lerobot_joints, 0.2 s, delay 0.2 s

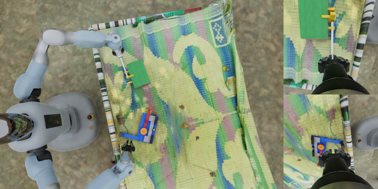R joints 78 45 -128 93 -109 19 48, 497 -254 158, 10 33 -94, -95 31 0, 16. L joints -53 -44 108 -65 -34 14 66, 558 420 74, 0 2 -100, -99 -12 0, 10. Camera 634 -57 1429, 2 9 -100, 97 -22 0
{"right_j1.pos": 78.3, "right_j2.pos": 44.8, "right_j3.pos": -127.9, "right_j4.pos": 93.4, "right_j5.pos": -108.7, "right_j6.pos": 19.2, "right_j7.pos": 48.0, "right_grip.pos": 15, "left_j1.pos": -52.8, "left_j2.pos": -44.2, "left_j3.pos": 108.3, "left_j4.pos": -64.8, "left_j5.pos": -33.9, "left_j6.pos": 14.2, "left_j7.pos": 65.6, "left_grip.pos": 9}

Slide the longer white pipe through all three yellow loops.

{"right_j1.pos": 78.3, "right_j2.pos": 44.8, "right_j3.pos": -127.9, "right_j4.pos": 93.4, "right_j5.pos": -108.7, "right_j6.pos": 19.2, "right_j7.pos": 48.0, "right_grip.pos": 14, "left_j1.pos": -52.6, "left_j2.pos": -45.2, "left_j3.pos": 107.8, "left_j4.pos": -65.8, "left_j5.pos": -34.5, "left_j6.pos": 16.0, "left_j7.pos": 65.1, "left_grip.pos": 0}
